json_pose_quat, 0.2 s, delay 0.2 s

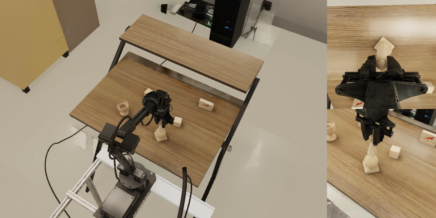R 221 11 122, 1 0 -100, 4 100 0, 19. Camera -331 -321 1102, 50 29 -81, 50 -86 0
{"arm": {"position": [0.221, 0.011, 0.122], "rotation": [0.003, 0.018, 1.000, 0.002], "gripper": 0.019}}

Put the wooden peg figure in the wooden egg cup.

{"arm": {"position": [0.229, 0.077, 0.124], "rotation": [-0.014, 0.010, 1.000, 0.002], "gripper": 0.005}}
